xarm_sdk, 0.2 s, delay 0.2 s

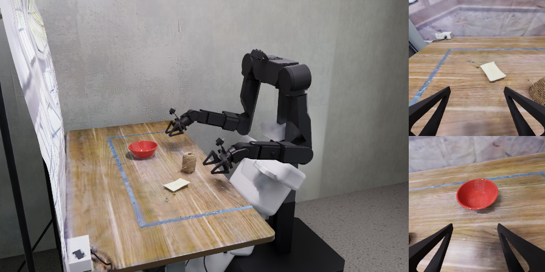R 492 -257 112, 85 6 -52, -1 -99 -14, 82. L 439 233 107, 93 1 -36, 0 -100 -2, 99. Camera 996 1682 824, -33 -88 -34, -94 35 0
right.set_servo_cartesian([491.6, -256.7, 111.7, -165.2, -57.2, -13.1])
right.set_gripper_position(693)
left.set_servo_cartesian([438.6, 233.5, 107.0, -177.5, -68.9, -2.1])
left.set_gripper_position(842)

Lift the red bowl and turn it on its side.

right.set_servo_cartesian([530.3, -288.6, 102.4, -158.2, -46.0, -19.8])
right.set_gripper_position(540)
